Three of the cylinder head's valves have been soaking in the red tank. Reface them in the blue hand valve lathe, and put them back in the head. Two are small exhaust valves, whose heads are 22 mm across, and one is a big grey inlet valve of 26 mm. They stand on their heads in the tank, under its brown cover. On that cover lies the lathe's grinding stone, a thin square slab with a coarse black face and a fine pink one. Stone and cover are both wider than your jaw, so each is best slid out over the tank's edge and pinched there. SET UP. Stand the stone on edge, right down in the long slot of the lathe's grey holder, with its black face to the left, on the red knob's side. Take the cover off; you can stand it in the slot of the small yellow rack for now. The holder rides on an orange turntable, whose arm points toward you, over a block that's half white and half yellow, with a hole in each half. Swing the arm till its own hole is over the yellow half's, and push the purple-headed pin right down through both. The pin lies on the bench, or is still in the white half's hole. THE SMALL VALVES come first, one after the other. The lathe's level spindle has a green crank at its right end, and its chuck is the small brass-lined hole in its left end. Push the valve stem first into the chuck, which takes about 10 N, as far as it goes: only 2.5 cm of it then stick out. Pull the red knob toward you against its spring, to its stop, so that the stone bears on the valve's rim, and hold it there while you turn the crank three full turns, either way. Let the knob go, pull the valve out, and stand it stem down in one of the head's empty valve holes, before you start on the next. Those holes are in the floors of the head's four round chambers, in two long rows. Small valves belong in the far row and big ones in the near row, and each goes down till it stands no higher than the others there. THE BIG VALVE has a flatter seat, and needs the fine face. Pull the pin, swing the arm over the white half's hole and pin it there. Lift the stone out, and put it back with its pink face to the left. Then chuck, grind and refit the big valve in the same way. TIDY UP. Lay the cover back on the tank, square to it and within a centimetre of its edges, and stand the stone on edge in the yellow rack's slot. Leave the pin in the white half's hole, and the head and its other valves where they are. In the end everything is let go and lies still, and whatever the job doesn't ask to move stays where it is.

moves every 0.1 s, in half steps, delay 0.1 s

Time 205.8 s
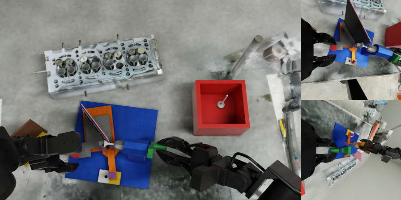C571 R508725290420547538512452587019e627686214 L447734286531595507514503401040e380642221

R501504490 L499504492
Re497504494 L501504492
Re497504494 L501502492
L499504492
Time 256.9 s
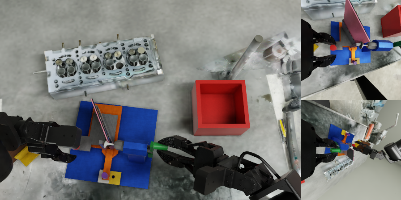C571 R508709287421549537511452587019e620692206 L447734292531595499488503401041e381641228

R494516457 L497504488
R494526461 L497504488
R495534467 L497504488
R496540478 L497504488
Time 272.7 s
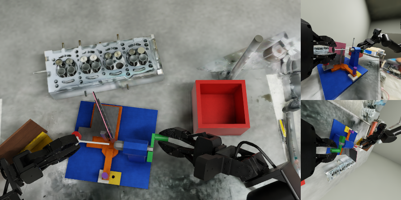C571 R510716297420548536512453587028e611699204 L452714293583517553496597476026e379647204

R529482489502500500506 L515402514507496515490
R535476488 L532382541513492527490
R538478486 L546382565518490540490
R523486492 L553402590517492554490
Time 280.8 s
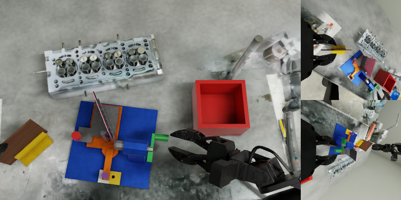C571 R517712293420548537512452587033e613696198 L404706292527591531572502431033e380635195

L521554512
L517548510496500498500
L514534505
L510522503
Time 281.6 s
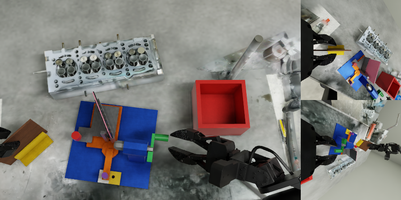C571 R517712293420548537512452587033e613696198 L407716295528591529572500431023e379637199

L502502500500500500477
L502502500500500500495
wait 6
L502490500
L502478500
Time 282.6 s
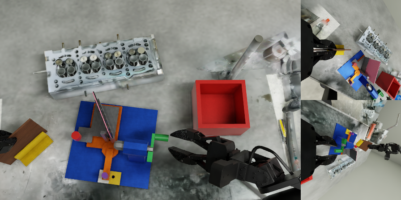C571 R517712293420548537512452587033e613696198 L407716295528592529572500431005e379637199

L502456500
L502440502
L510418503502506498496
L516404504504510498496
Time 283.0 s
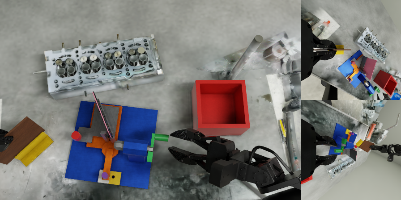C571 R517712293420548537512452587033e613696198 L409706294529592527571498429005e379636199

R498484504499494510505 L547394511515530495496
R495468506498490520505 L577392514521548492496
R496448518499486532500 L593404513525556490496
R492430521500480544500 L601412518529560491496
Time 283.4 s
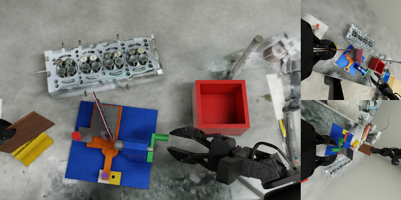C571 R514705293411535528511456589037e610699200 L423685296543586527546505412005e379635200

R491424527503486547500 L612426521531562493496
R485426527507492545500 L616436526533560493496
R474428519514506538500 L622452528529560491496
R468430519519522530500e435528471 L623462533527560493496
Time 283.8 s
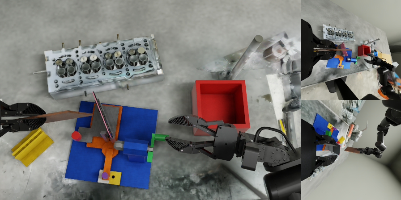C571 R511689298403504526521454586038e602704203 L448672301559577523504525403005e379638210

R461436512508522525500e443520472 L625480533523558490496
R456444514492518523500 L627494533519558488496
R471468507493508511500 L605516531511550487496e537568614
R488488497e513496507 L588530529505540486496e544574599
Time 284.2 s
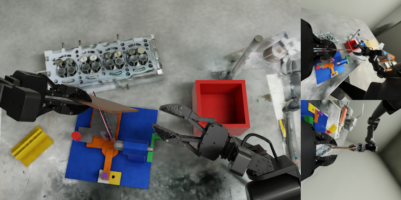C571 R504678301408490538538458582038e594708200 L473670308571571506467540415005e383645230

Re521494506 L547518517501520488496
R498502496 L512504505
L496496504
L498496502
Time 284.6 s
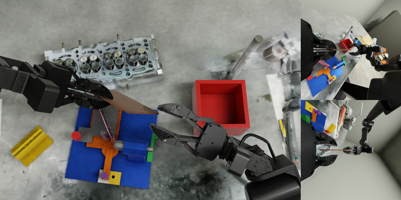C571 R504678301408490538538457582038e595708202 L479673310574567500462542418005e387652240

L498498500
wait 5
R479498508
R456496518
R452492517
R456492516
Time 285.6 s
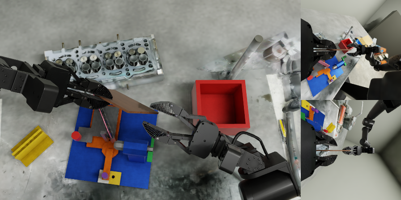C571 R498677303408490538538458582038e593709205 L479673310574567500462542418005e387652240

R471494513500500502500e505504533
R481496508e513498525
R492504503
R496502502
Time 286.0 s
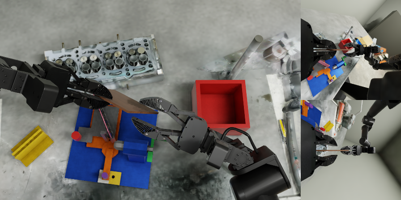C571 R493676305408489538539458582038e593710209 L479673310574567500462542418005e387652240

R500502502500500500462
R500500502500500500462
R500500504500500500473
R500500502500500500493
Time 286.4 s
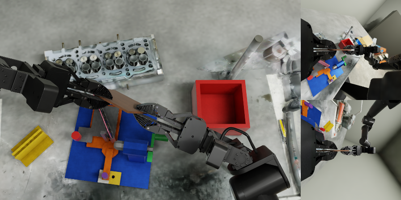C571 R493676305408489538538458582005e593710210 L479673310574567499461542418005e387652240

hold
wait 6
L500500500500498500526
L500500500500498500526
L500500498500500502521
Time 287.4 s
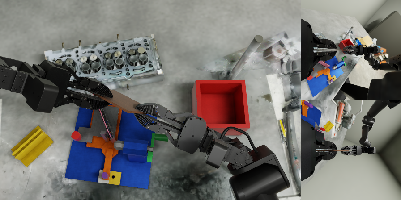C571 R493677305408489538539458582005e593710210 L479673310575567500462543418023e387652239

L498500500500500502508
hold
hold
hold
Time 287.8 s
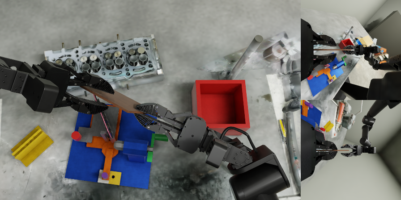C571 R493677305408490538539458582005e593710210 L479673310574567500462542418030e386651239

hold
L484484498
L468470499
R518508502507508493496 L462470500505506515500
R536516506514516483496 L464478498509512529500
R572528507525530468496e554466447 L484510498516520542500
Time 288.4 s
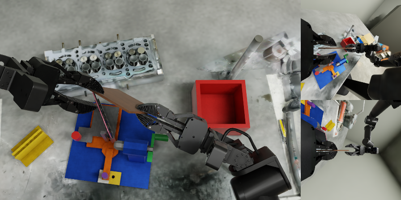C571 R497679306410493543540452578005e596708206 L472668309566575498453539421030e387649241

R599538510534542457496 L496544500519526554500
R608548503537544453496 L504572500520532556500
R609554499535542453496 L501584506521534554500
R605562493533538455496 L495598506520534556500
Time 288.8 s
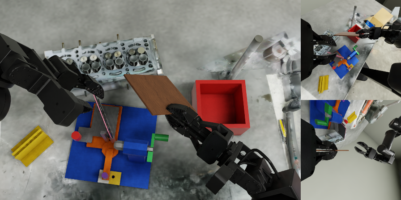C571 R518687309428504569539420546005e605698191 L469682311530595502425525439030e392648250

R604566488533534455496 L497602506520536556500
R602578482531530455496 L498598502517530548500e525494533
R605588478531526457496 L496592500514524542500e521490526
R601592474528524461496 L494550497508514525500
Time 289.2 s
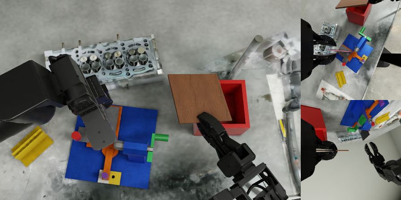C571 R539700306447503585517402514005e607687175 L467701313496599515409502458030e398648257

R599594474526524460496 L503516492499506506500
R562574482515514475496
R527558493503506492496 Le496470500
R506526501 Le496470500
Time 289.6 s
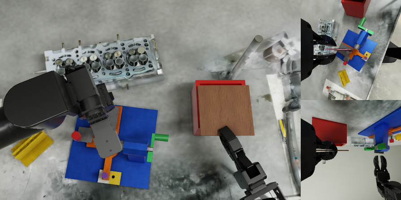C571 R552715302456501590500400500005e604683169 L469703312494599514408500461030e399647259

R502508502 L494500501
hold
hold
hold
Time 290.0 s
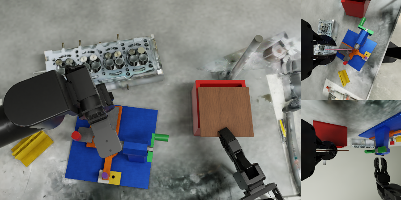C571 R552717302457501590500400501005e604683169 L468703312493599515408499461030e398645259

hold
hold
hold
hold
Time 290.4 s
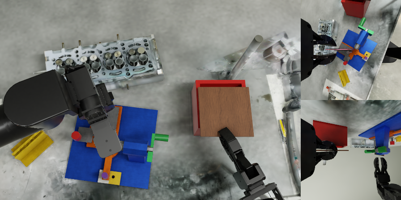C571 R552717302457501590500400501005e603684169 L468703312493599514408499461030e398644259

hold
R500510500 L500520502
R500522500 L501542506
R500526500 L500550504
R498524500 L500546502498498500500
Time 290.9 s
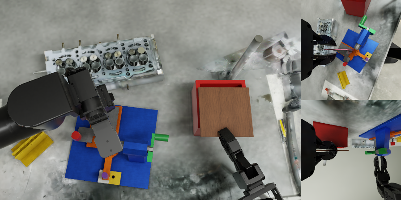C571 R553719303457500590500400500005e603684170 L468709313493599515408500460030e399645259

R498518500 L502530502e504494504
R498514500 L502520500e504486504
R498506500 L500506502
R496504498
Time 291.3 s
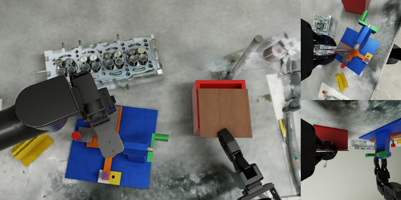C571 R553722303457500590500400500005e603686171 L468714313493599514408500460030e399645259

R496502498500498500520 L502500502500500500470
R498502500500498500520 L502500502500500500470
R498502500500498500516 L500500502500500500480
R500502498498498500506
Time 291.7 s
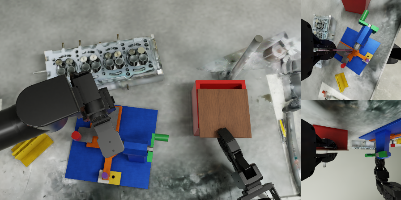C571 R552722303457500590500400500022e603686171 L468714313493599514409500460005e399645259

hold
hold
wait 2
R500500484
R499498470
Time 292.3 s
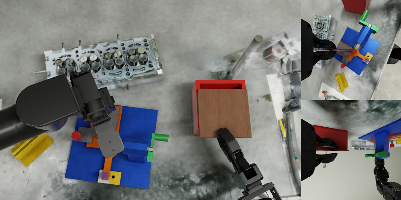C571 R552722302456501590500400500023e603684170 L468714314493599514409500460005e399645259

R500500462
R502498462
R502500476500502500477
R501500492500502500477 Le500488502
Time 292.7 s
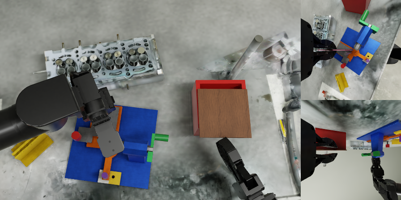C571 R552722295456501590500400501015e603680166 L468714314493599514409500460005e399645259

R502500500500500500486 Le500488502
hold
hold
hold
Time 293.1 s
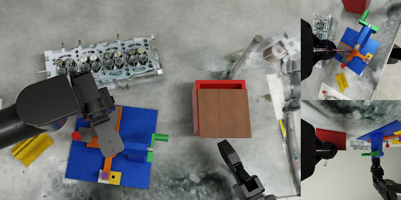C571 R552722295456501590500400500000e603680166 L468714314493599514409500460005e399644259

hold
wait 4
R504500502 L500488498
R510500505 L500478498
R507500511 L502458502
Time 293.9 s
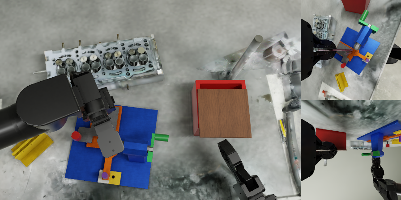C571 R553722295456501590500400501000e603680166 L468713313493599514409499460005e399643259

R502500518 L502444502
R498500522 L500434504
R498500520 L500434504e498458498
R498500520 L499444508528500499496e480464476
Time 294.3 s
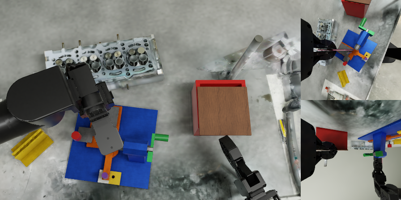C571 R553721299456501590500400500000e604682168 L468701313494599513409500460005e397639257

R498500520 L497454510550500499496
R498500522 L490468495548512499496
R498500522 L486474497546520499496
R499500512 L464486496534538497496
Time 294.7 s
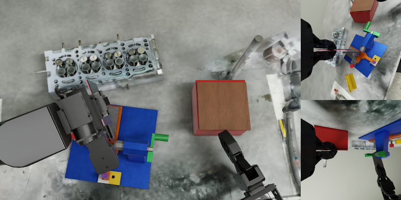C571 R553722303456501590500400501000e604684171 L467693316497587549406515468005e390636246

R500500504 L453496491522556500496
L432498499518560502496
L428498501516564504496
L417500502512562505496
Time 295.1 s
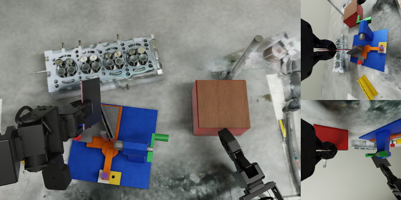C571 R553721303456501590500400500000e604685171 L458693314524580555403517519005e381637227

L418500500509558507496
L443498502505530507496
L430508493495524514496
L410522479488540519496
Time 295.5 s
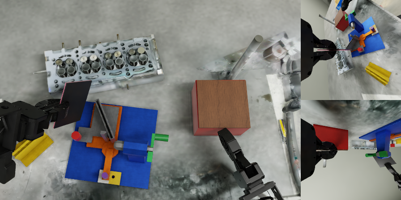C571 R553722303456501590500400500000e604685172 L445695311538581545414512550005e380637220

L382526474481534528496
L379530462476528536496
L382526452472520539496
L390526439470514541496
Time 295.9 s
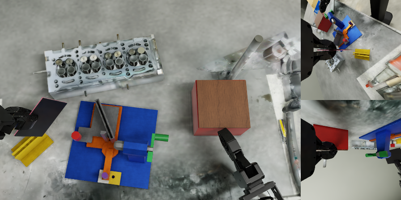C571 R553722303456501590500400500000e604685172 L420702303524594523426503567005e380636221

L428530457479508530496
L465536472488504517496
L485522486493502507496
L492506495
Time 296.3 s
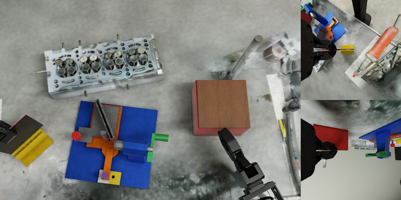C571 R553722303456501590500400500000e604685172 L410707297510599511429500570005e380635223

L496498502
hold
hold
R500496484 L496510500
R499490468 L496522498500498502496
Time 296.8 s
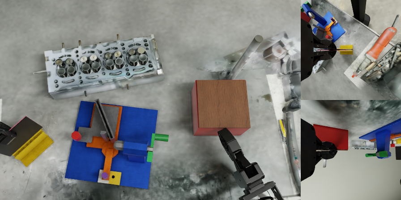C571 R553722303456501590500400501000e604684170 L410708297510599511429499570005e380636223

R499468468500500500536 L496528496
R500448478500502500536 L496524498
R502442484502502500529 L498520500
R502448484500500500511 L498520498
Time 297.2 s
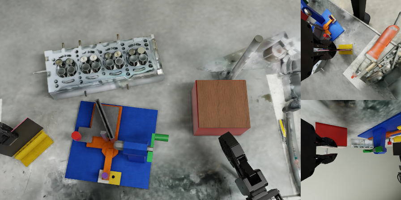C571 R553713298456500590500400500033e605678166 L409712297509599511428499570005e380637223

R501464488 L498518498
R501476492 L496518500
R500490496 L496512500
R500496498 L496506500
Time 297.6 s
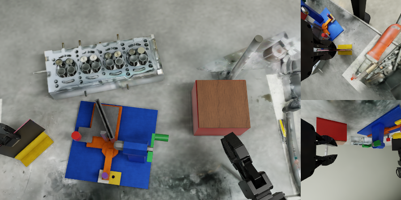C571 R553708296456501590500400501035e605674163 L410715297509599511428499570005e380637223

hold
hold
L496514500
L498526500
L498526500
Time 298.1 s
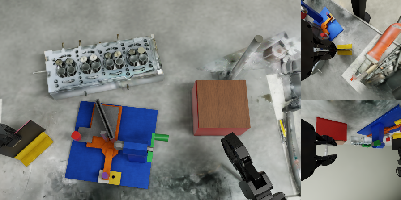C571 R553708296456501590500400501035e605674163 L410718297509599511428499570005e380638223

L498522500
L498516500
L498514500
L500508500
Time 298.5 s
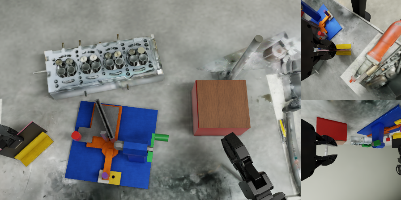C571 R553708296456501590500400501035e605674163 L409721297509599511428499570005e380639223

hold
L498504500500498502526
L498502500500498502526
L500502498498500500521
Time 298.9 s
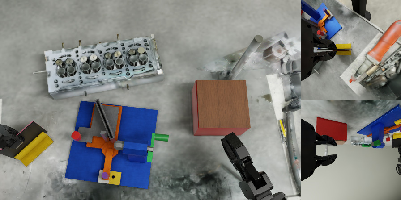C571 R553708296456501590500400501035e605674163 L409722297508599511428498569023e380639223

L502500500500500500508
hold
hold
hold
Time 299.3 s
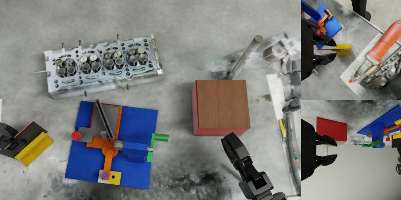C571 R553708296456501590500400501035e605674163 L409722297509599511428499569030e380639223

hold
L500488498502500496500
L498476498505500494500
L494452497511500489500
L494434497518500486500
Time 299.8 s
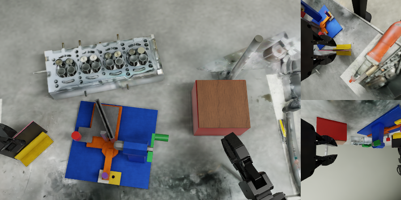C571 R553708296456501590500400501035e605674163 L409717296513598513428500569030e379639218

L492432499518500486500
L496438498515500487500
L496458500513500491500
L496474500509500495500
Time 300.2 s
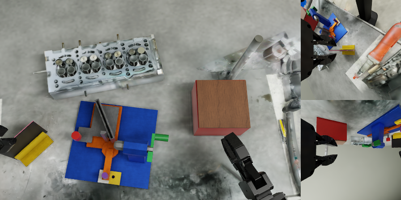C571 R553708296456501590500400501035e605674163 L408706295522595524428499569030e379640208

L498488500
L500494502
hold
hold
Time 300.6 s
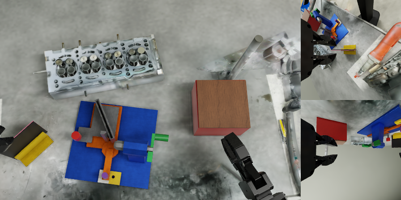C571 R553708296456501590500400501035e605674163 L408704295523594525428499569030e379640206

hold
hold
hold
hold
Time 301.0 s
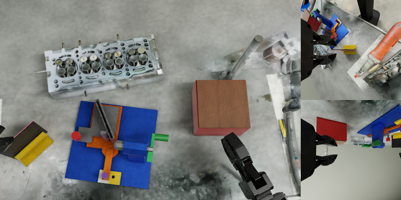C571 R553708296456501590500400501035e605674163 L408704295523594525428499569030e379640206

hold
hold
hold
hold
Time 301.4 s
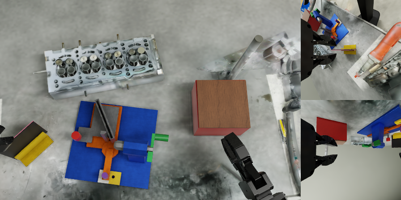C571 R553708296456501590500400501035e605674163 L408704295523594525428499569030e379640206

hold
hold
hold
hold
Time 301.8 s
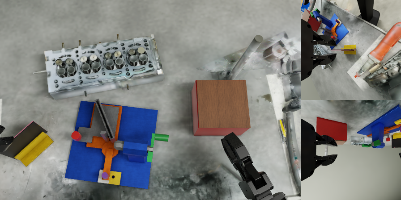C571 R553708296456501590500400501035e605674163 L408704295523594525428499569030e379640206

done
